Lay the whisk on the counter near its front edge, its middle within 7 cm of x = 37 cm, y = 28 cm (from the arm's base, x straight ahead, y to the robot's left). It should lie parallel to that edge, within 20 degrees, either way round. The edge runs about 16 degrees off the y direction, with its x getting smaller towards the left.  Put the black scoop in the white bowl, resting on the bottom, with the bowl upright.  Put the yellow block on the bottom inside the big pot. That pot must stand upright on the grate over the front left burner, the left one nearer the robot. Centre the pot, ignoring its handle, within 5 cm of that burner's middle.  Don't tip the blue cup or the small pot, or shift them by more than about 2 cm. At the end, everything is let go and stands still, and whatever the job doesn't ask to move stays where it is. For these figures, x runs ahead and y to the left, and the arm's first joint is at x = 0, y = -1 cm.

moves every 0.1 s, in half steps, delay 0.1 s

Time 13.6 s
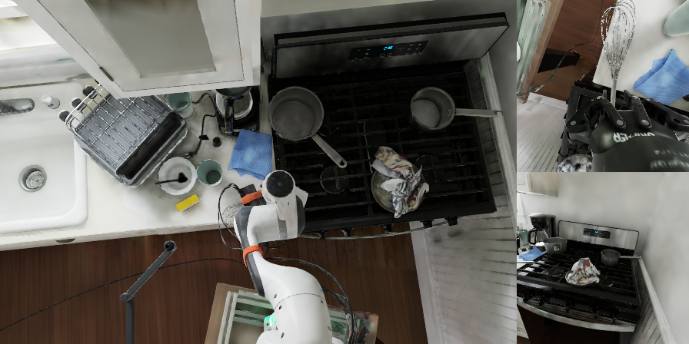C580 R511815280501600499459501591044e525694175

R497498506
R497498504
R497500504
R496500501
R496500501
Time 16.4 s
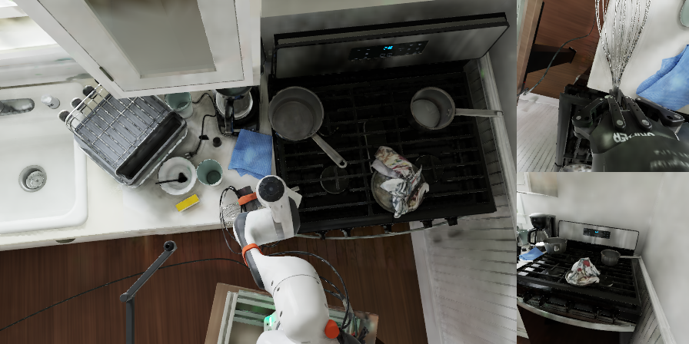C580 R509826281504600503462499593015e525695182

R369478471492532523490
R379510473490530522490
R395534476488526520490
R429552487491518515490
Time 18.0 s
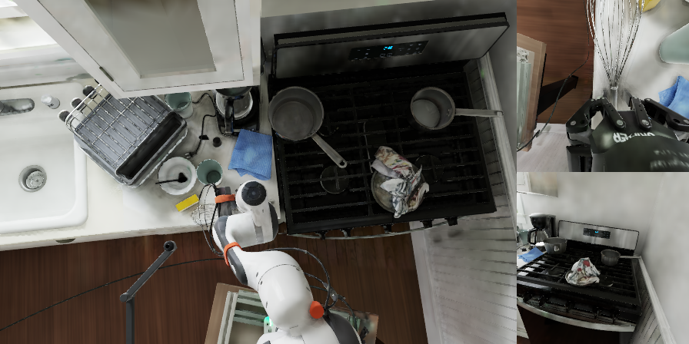C580 R485835275490599498484500599044e523697189

R501496504
hold
hold
hold
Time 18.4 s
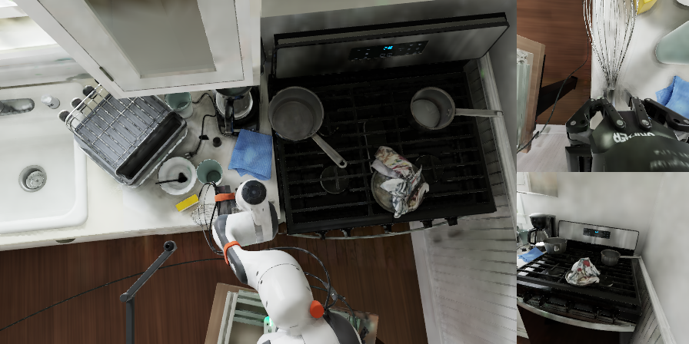C580 R485835276489599499484500599044e523697190

hold
hold
hold
hold
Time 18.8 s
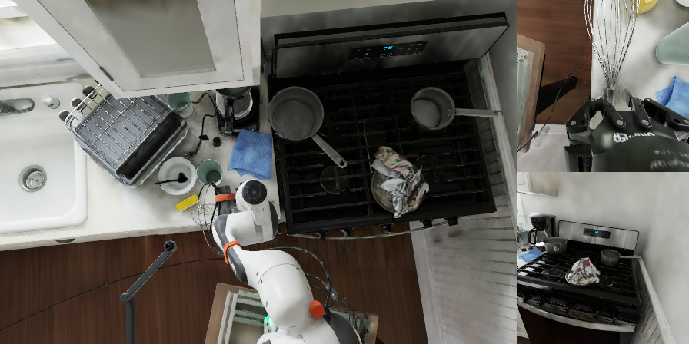C580 R485835276489599498483500599044e523697190

hold
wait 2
R502476498496502497500
R502450500495502495500
R508408520484504487500
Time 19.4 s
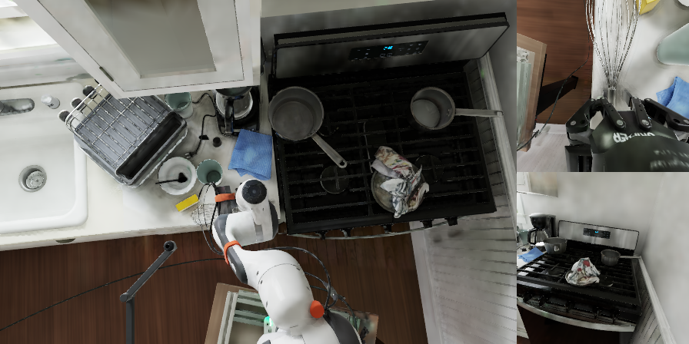C580 R485834276489599497483501599044e523697189

R517372538474508477500
R527370560466512467500
R532384575461516460500
R530426575466516463500
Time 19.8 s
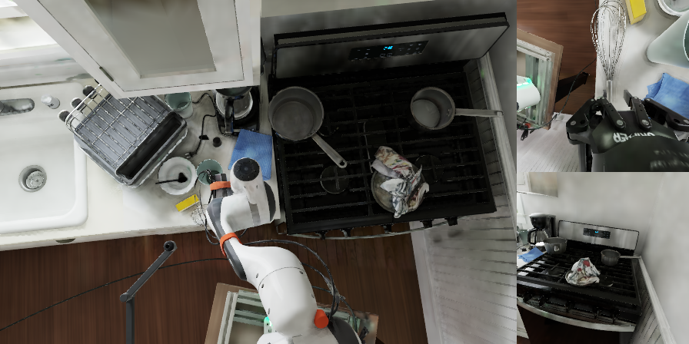C580 R487817278498598483484517597044e523697190

R523464572471514468500
R514498556480510478500
R509512540489508484500
R507512528496506487500
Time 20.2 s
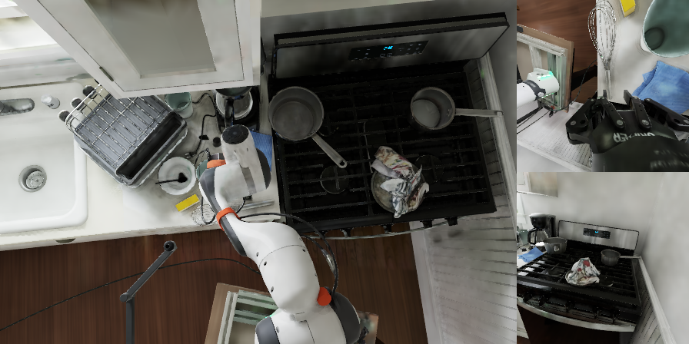C580 R489809285508595468491532594044e523701201

R509504518500506488500
R510498514504504489500
R512496512504504489500
R508498510504504491500
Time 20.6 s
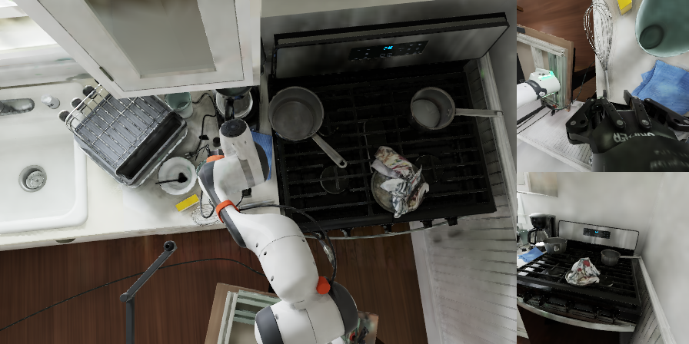C580 R489810287510594467493534594044e523703205

R505500505501504494500
R504504503
R502504502
R502504502
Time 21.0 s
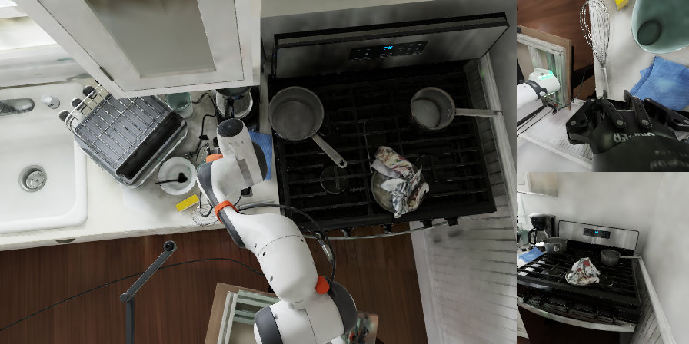C580 R490809288512594467495533594044e522703205

hold
hold
hold
hold
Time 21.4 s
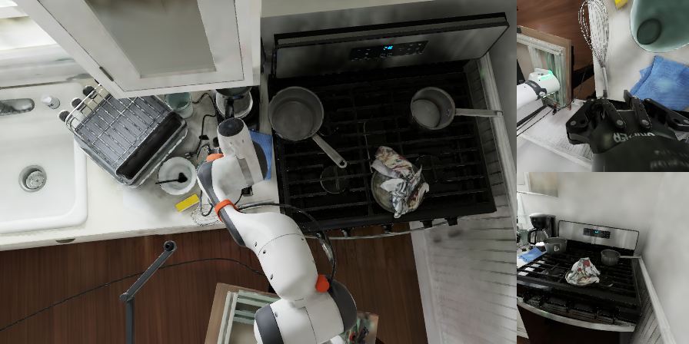C580 R490810288512594467495534594044e523703206

hold
R499500496e501498496
R498506491498498500500e504500501
R493516484496498497500e507502507
R490526478495498495500e512506514
R487534471493498493500e521510520
R486538467493498493500e528512526
R485536462493498495500e538514526
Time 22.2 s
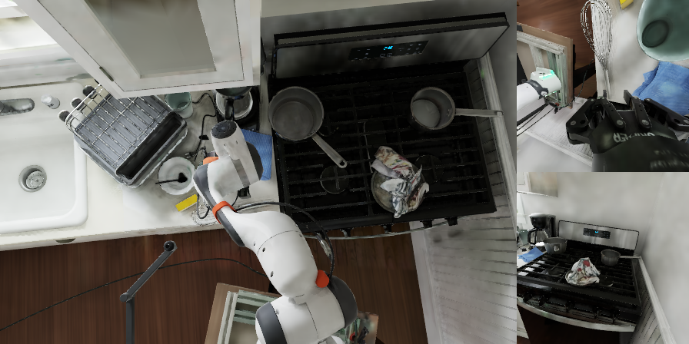C580 R488812285516592465495536593044e524704208

R481528462495500495500e546514525
R478516465e553514522
R475502471502500500500e560512518
R472488476506500503500e567510511
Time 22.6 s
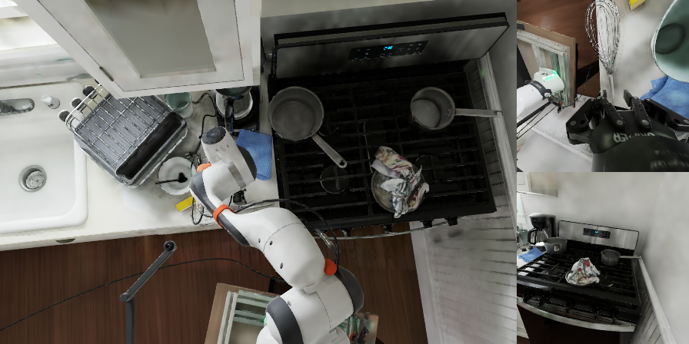C580 R484816281520591463495538592044e529706212

R473474483509500504500e570510505
R476460489513502507500e574508498
R479450494515502507500e575506492
R484444499517504509500e574506488
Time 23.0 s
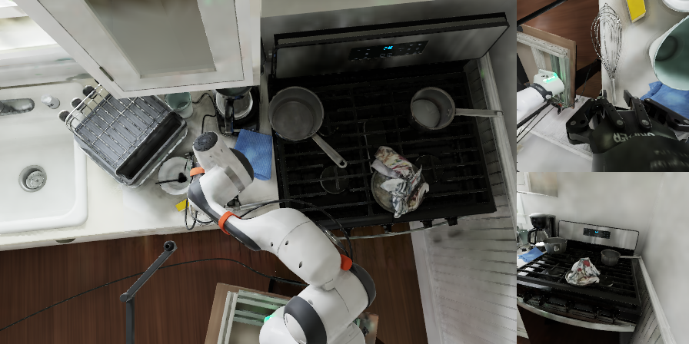C580 R480811279520593468494534594044e538708213

R487442502519506510500e568504484
R491446502517506509500e560504483
R496456501515504507500e550502483
R498472498509504506500e537502487
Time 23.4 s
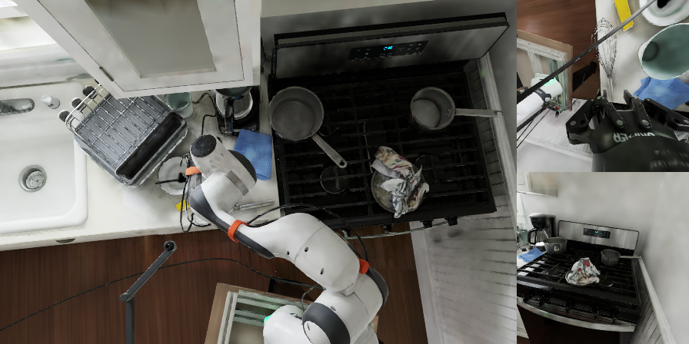C580 R478801281516596476495525597044e546708211

R499488494505502505500e526502491
R500500492
R500504492
R500506492
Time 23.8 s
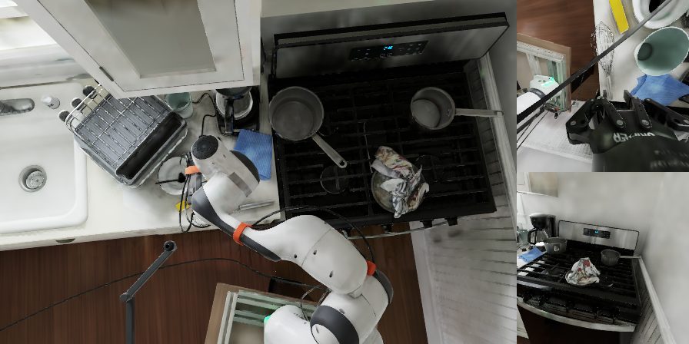C580 R478798281514597479496522597044e549708210

R500504492
R499504494
hold
hold
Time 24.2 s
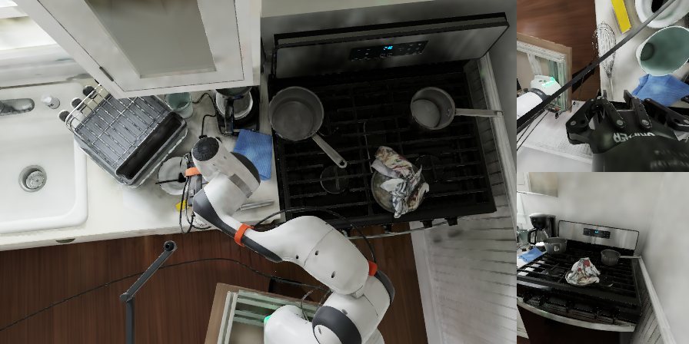C580 R478798280514597478496522597044e550709210

R497502504
R497502504
hold
hold
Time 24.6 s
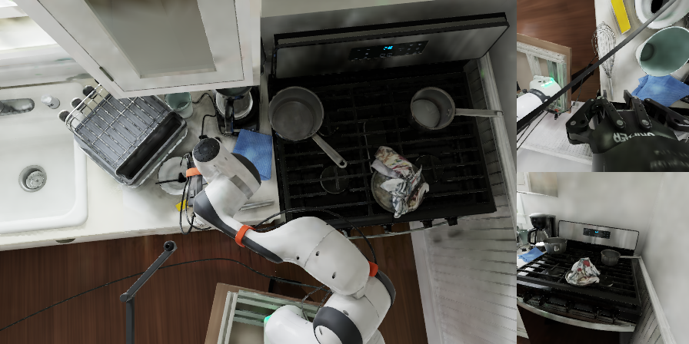C580 R478799280513597479496522598044e550708210

hold
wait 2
R483500493499500504494
R464502487497500507494
R425508476493498517495
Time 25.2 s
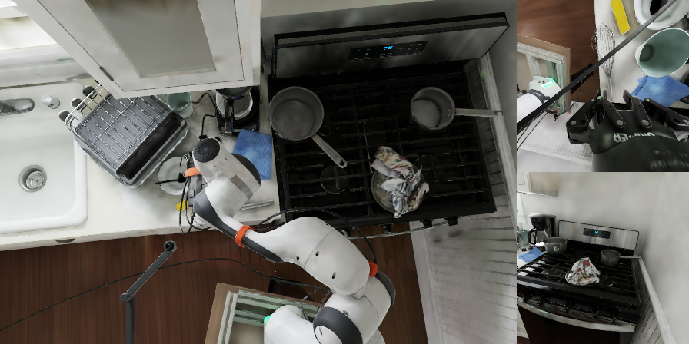C580 R477799280513597480495521598038e550709210

R391514465489498526500
R365524462487496536500
R354534464486494542500
R359552471492488551500
